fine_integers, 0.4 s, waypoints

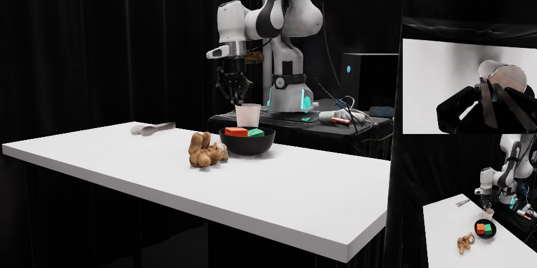R 349 28 122, 0 12 -99, -8 99 12, 4. Camera 1541 943 325, -73 -66 -19, -67 74 -1
34866,2796,12210,-1229,31271,1815,362

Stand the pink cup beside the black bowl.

33918,2213,12946,-1050,31388,1728,0
